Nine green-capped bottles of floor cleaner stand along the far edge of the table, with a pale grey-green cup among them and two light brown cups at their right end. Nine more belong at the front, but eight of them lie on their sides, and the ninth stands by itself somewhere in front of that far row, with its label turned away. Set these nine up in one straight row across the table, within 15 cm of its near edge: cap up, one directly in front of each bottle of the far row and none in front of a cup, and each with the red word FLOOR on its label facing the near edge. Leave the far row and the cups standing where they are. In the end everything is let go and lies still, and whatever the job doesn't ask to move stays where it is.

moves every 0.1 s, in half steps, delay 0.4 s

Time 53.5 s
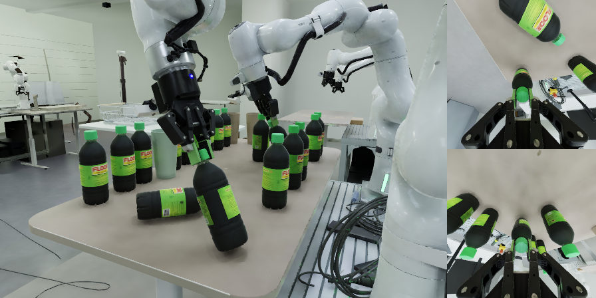C513 R547537519539591511474499597031e632454540 L489537389530592474567499574031e574444361

L496504502
R499490503 L500490500
R504492500 L502490499
R504498498
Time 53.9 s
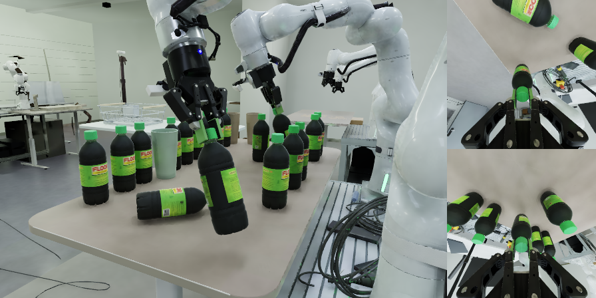C513 R549530519541591507483500599031e635452541 L491530387528591470573500568031e579444359

hold
hold
hold
R507500497499512503490 L506500499502516504490
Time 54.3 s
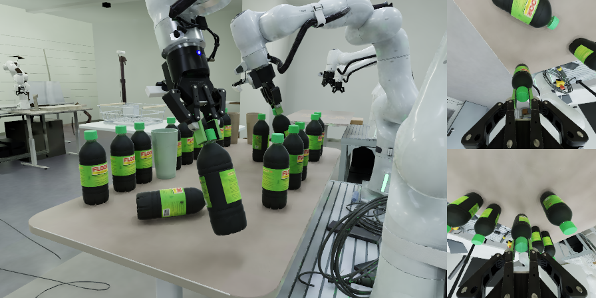C513 R549529520540591507484499599031e635452541 L491529387528591470573500568031e579444358

R515500495499522507490 L512502501504532505490
R522500495497526508490 L518502501505538506490
R522500495499526507490 L517502499507538506490
R519502494501526506490 L513504499507538506490
R517504494501526508490 L514504502508538503490
R521502493500526509490 L515504500508538503490
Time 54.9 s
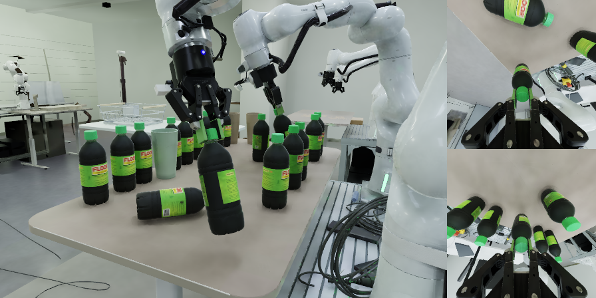C513 R551529519537593502497500600031e639450541 L493529387520592468585500553031e583444356

R521500493499526507490 L512502501508536503490
R519502494501526506490 L513504500508536503490
R517502494502526505490 L516504501508538503490
R518502492501526508490 L512504503508538503490
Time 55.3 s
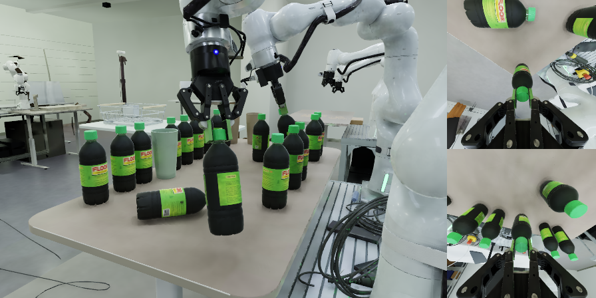C513 R556529517532595494519500598031e649447541 L496529388508595469597500524031e592446349

R518502492501526508490 L514502502509538500490
R518502492503528507490 L513502500509538500490
R516502493503526507490 L512504503509538500490
R516502493503526507490 L514504502509538500490
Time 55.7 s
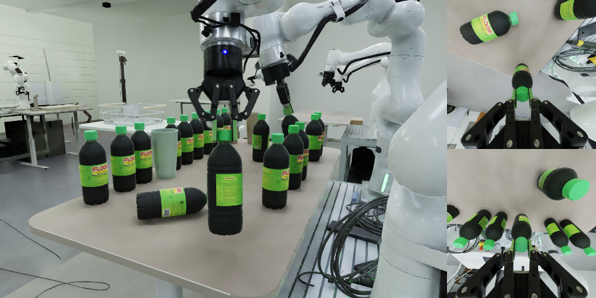C513 R559529516527596491535499594031e656445541 L499529388500596472600500500031e598448343

R516502493503526507490 L512504503508536499490
R518504492504526505490 L511504504508538499490
R513502490503526507490 L512504503508538499490
R514502492505526506490 L513504505508538499490
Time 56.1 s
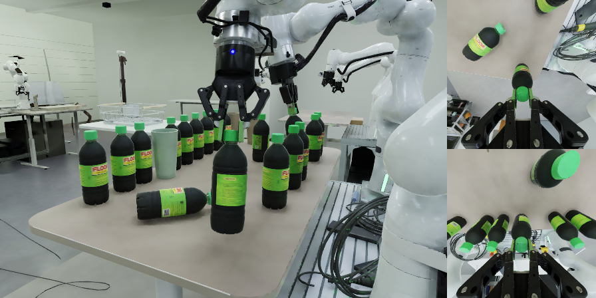C513 R562529515520597488553500585031e665444540 L502530389495597478596499473031e603452335

R514502492505526506490 L512502503508538499490
R515504489504526505490 L511504504507538497490
R509504487505526506490 L511504504507538497490
R509504487507526506490 L511506504507536497490
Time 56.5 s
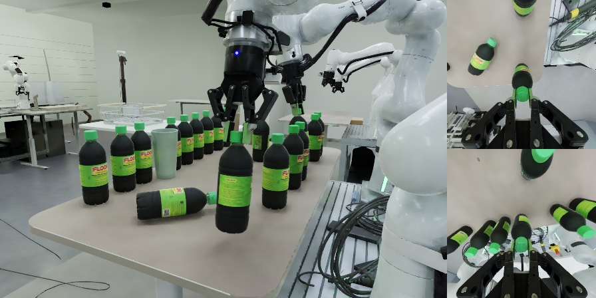C513 R566529513513598488568500573031e673444539 L505530389492598485585499447031e605456327

R509506487507526506490 L511504506507536497490
R508508488506526504490 L509506505506538495490
R503508488504526505490 L509506505506538495490
R500508487506526504490 L509508505506538493490
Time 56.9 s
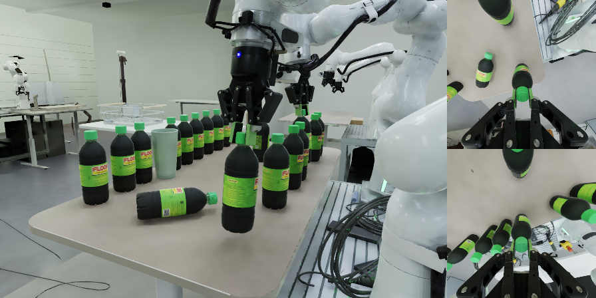C513 R569530511508599490581499559031e679445538 L508531390491599491567499426031e606461320

R501510488507526506490 L508508503504538494490
R501516493506516504490 L503514503503526497490
R497516499503508503490 L502516504502512499490
R495516504 L502518504503508501490
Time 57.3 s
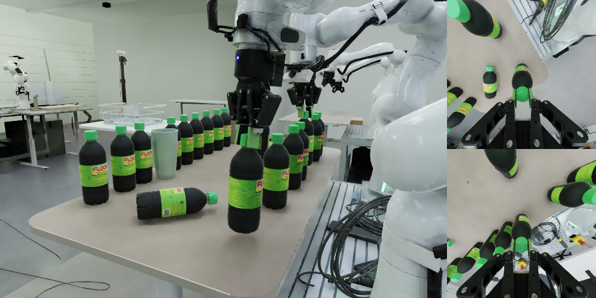C513 R570531508504600493591499542031e683446536 L510532390494600497544499410031e604464314

R495514502 L500516504503508501490
R497514497501502502490 L498514505504506500490
R497514497 L500514504504506498490
R497512499501502502490 L500510504502506499490
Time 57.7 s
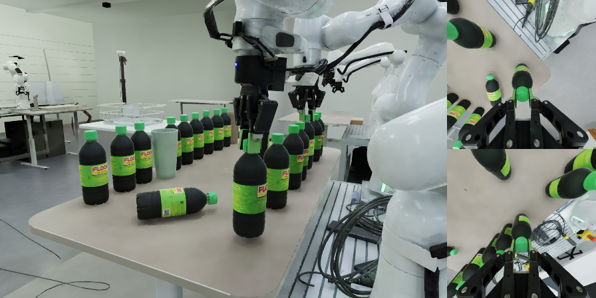C513 R570534507502600495594499534031e684446535 L510535390496600497532498405031e602465311

R497506499 L500506504
R496500500 L498502505
R496498500 L498500505
L498500505
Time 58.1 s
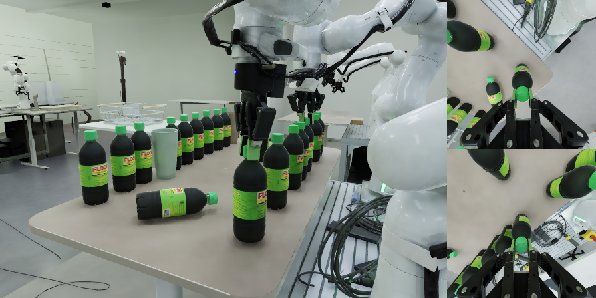C513 R571537507502600495594500533031e684446535 L511538390498600498528499404031e602465311

L498500505
hold
hold
hold
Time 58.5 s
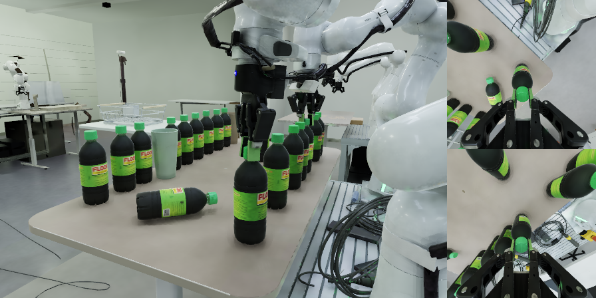C513 R570537507502600495595500533031e684446535 L510538390497600498528499404031e601466311

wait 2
R500500500500500500526 L500500500500500500526
R500500500500500500526 L500500500500500500526
R500498500500500500526 L500498500500500500526
R503502501501500497517 L502500499500500500519
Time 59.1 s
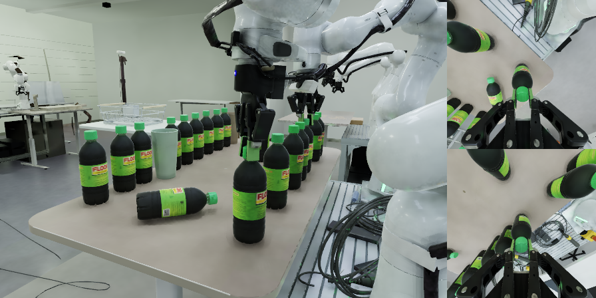C513 R570537507502600495595500533031e684446535 L510538391497600499528500404031e601466311

R501472502501500497507 L504484498500500500510
R498440501500498500500 L502464499
R491434513497482499500 L497446503501500497500
R487456525497466499500 L493446510
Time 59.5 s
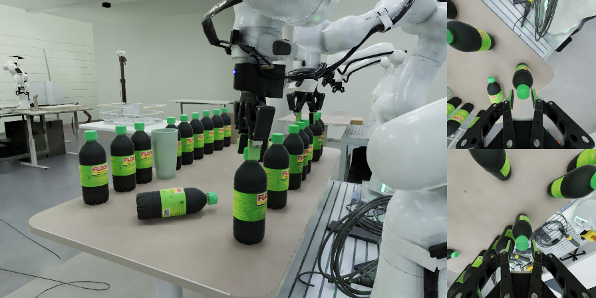C513 R570536507502600496595500533057e684446535 L510537391497600499528500404056e601466311

R472478539497462497500 L476462530501500493500
R464480541498464496500 L466478546500500491500
R462482546498464496500 L459500556500500491500
R458488548499462498500 L459512556501500493500
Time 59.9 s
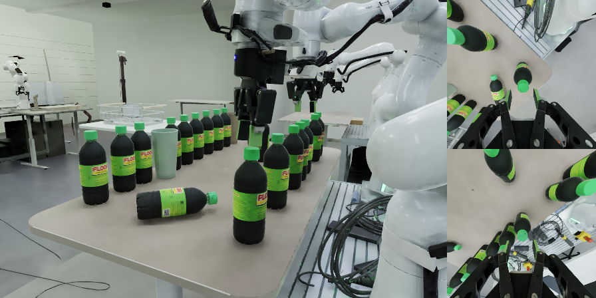C513 R568526509502600495590500544055e683446535 L509528392497600500528501404056e599464312

R457490550497462499500 L465526549503498492500
R457490550498464496500 L466536546503500492500
R456490553498464496500 L471544546502500495500
R455492551498462496500 L473548543502500495500
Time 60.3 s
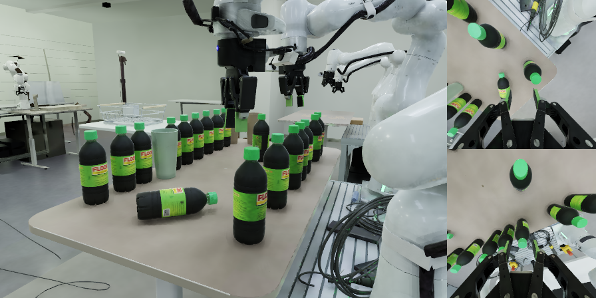C513 R560523519505600495574500567055e674445538 L502527402503600500528500404056e589456321

R455492551499462498500 L474550540502498495500
R457492550499464498500 L474550538504500494500
R459496549498464496500 L475552538502500495500
R461498549498462496500 L478554534501500493500
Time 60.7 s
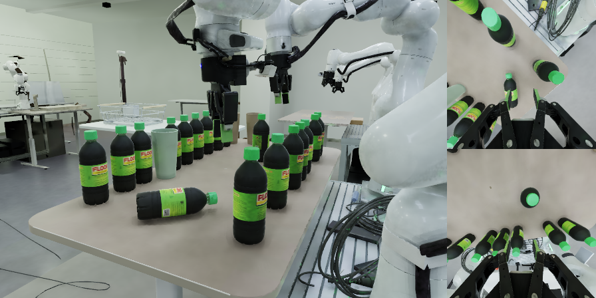C513 R551521530507600495553500585055e664444541 L497536412508600502528500404056e580450331

R476500529499478498500 L488532521
R483502521499482498500 L489530518503500497500
R487504519499478498500 L491528515
R478506525501478497500 L490540516503498497500
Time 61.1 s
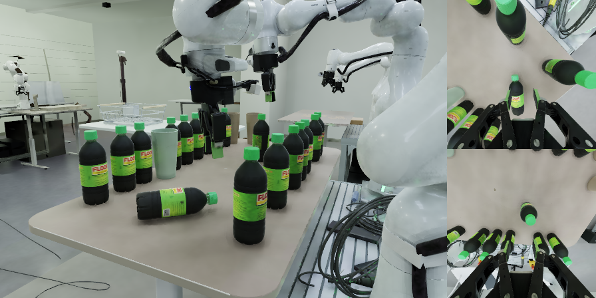C513 R542520540510599497528500596055e655445543 L492546419512599503528499404056e573447341

R487506515499488498500 L493526514
R495508504499490498500 L496516506
R502510504500490500500 L498516501501500497500
R500516504500490500500 L502524504
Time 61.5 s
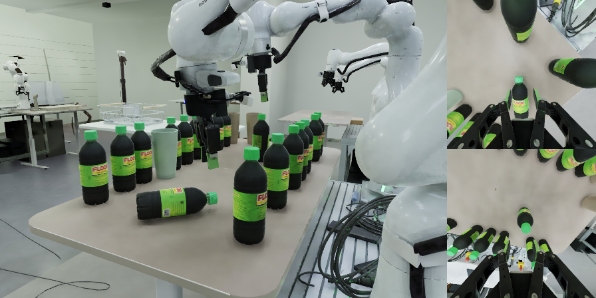C513 R538521545511599498515500599055e650447545 L491553423514599504529500404056e569445347

R498516505500492500500 L498522505
R498512505500494500500 L498516505
R498510505500494500500 L498514501
R497512503500492500500 L498516501
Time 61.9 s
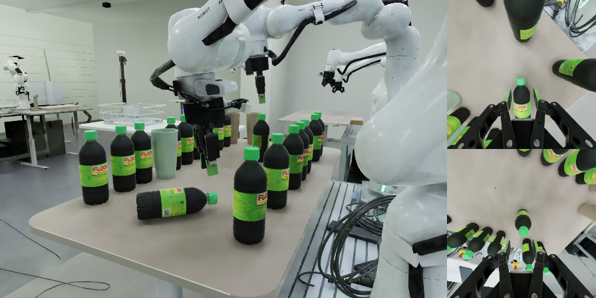C513 R537523546512599499508500600055e647447545 L490557424516599505529500404056e568445351

R497512503499494498500 L499516503
R499508503 L499508503
hold
hold
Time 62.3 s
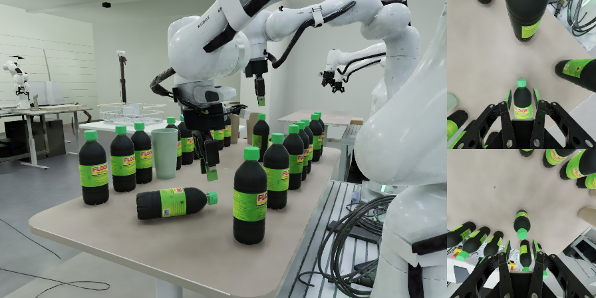C513 R537526547512599500503500600055e647447546 L490560424516599505529500404056e567445354

hold
hold
hold
hold
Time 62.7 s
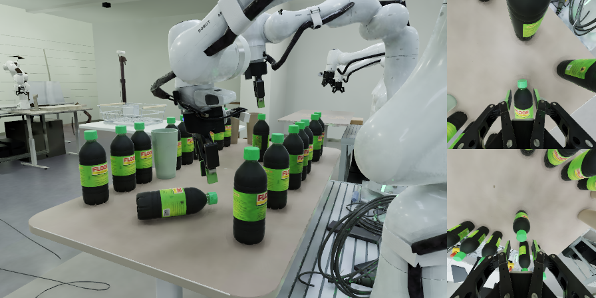C513 R537526547513599500502500600055e646448546 L490561425516599505529500404056e566445356

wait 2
R502520499 L507530501501500497500
R504540500 L512560503
R504546500 L511568506
R503538501 L506556508
R504532498 L507548506
R502524499501498502460 L504536498500500500460
R500514500501498502460 L503520501500500500460
R498500501501500502460 L498500501500500500460
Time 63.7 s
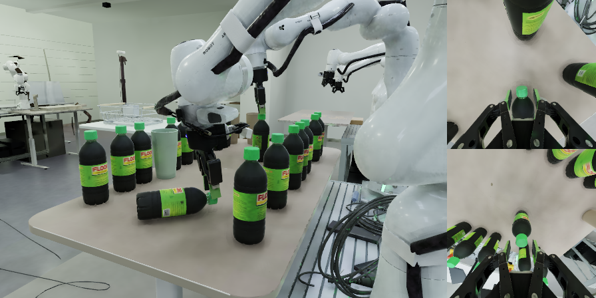C513 R538534547513599500502500600055e646448546 L493572426517598505529500404056e564445361

R501500502500500500460 L499500498500500500460
R500502500500500500468 L500500500500500500465
R500500500500500500469 L500500500500500500471
R500490500500508500469 L496470500499500503471
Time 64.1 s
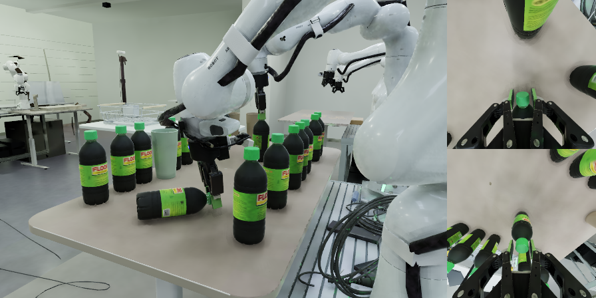C513 R538537547512599500502500600032e647447546 L493577426517598505529500404036e563445365

R500480500500516500490 L490442498498500505471
R500480500500512500490 L492446497
R498482501500516500490 L485454507494488511490
R500486500500522500490 L475458522491478519490
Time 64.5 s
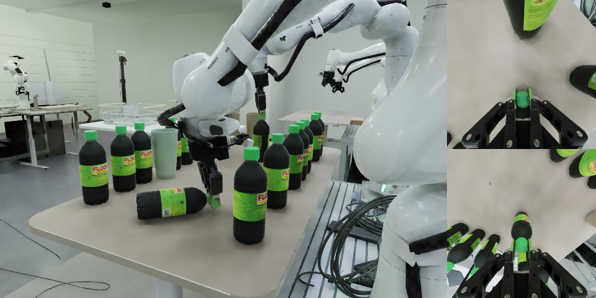C513 R538537547512599500504500600031e647447546 L493576426516599505529500404029e564445363

R498488501500516500490 L479458523492484517490
R497484499500518500490 L476454511493482514490
R499484498500524500490 L466452511490474518490
R497486499500516500490 L474460514491484515490
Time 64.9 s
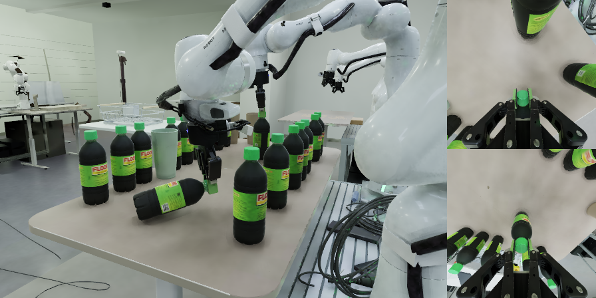C513 R539535547512599498517500599031e647447546 L490565428508600503536500407028e566445357

R500486500500516500490 L476462509491484513490
R499484498500524500490 L461458502488474517490
R498480501501528502490 L447442500484470523490
R498480501501526502490 L451442498480470520490
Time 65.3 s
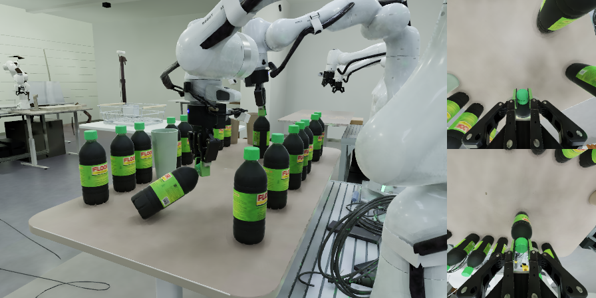C513 R538533547512599496531500595031e648447546 L484556431497600498550500413028e568444357

R499482498500526500490 L449454484482470519490
R499484498500528500490 L447456476481470517490
R500482500500528500490 L458456475481472517490
R500482500500524500490 L469458479481474515490
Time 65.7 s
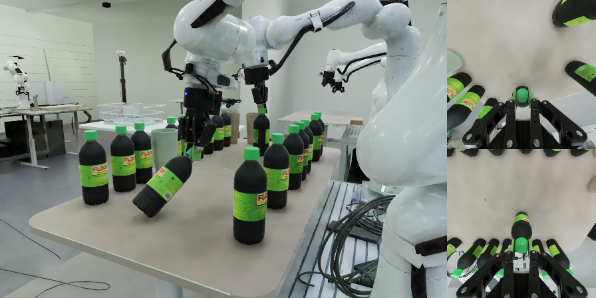C513 R538531547511599495546500589031e648447546 L477547431486598488565500424029e568444360

R499486498500516500490 L482468489487482510490
R497488499500510500490 L487470491492486506490
R498490501500510500490 L491470491495488504490
R500490500500510500490 L495468494495490502490
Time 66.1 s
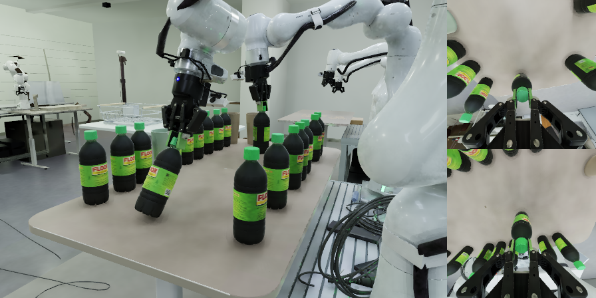C513 R538529547510599493562499578031e649447546 L468539427479594473579500439028e567445365

R500490500501508502490 L495474498496492502490
R499490498 L495480498498492501490
R499492498498506501490 L496480500498492501490
R497494499498506501490 L497480497496492502490
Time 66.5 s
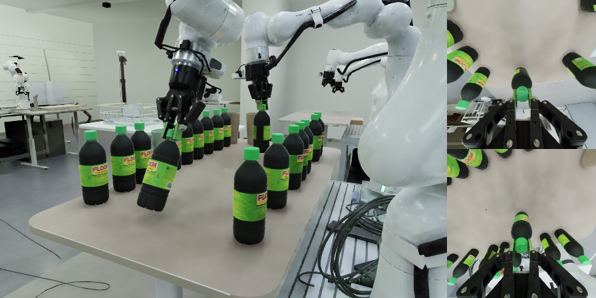C513 R538528547510599492568499573031e650447546 L467534425479592468584500446028e566445367

R498492501500506500490 L495480498496492502490
R498492501 L495484498
R498492501 L497490499
R498494501 L499494498
